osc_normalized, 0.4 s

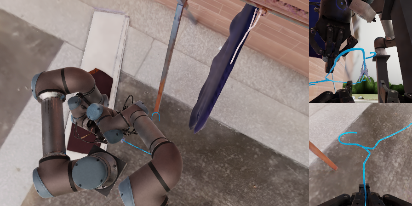R 244 327 373, 14 -42 -90, -83 -54 13, 4. L 154 371 323, 6 -90 44, -100 -6 0, 51. Camera 154 128 1957, 16 9 -98, 49 -87 0

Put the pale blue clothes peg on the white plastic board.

[0.000, 0.000, 0.000, 0.000, 0.000, 0.000, 1.00, 0.013, -0.142, 0.072, -0.005, -0.003, 0.004, -0.19]
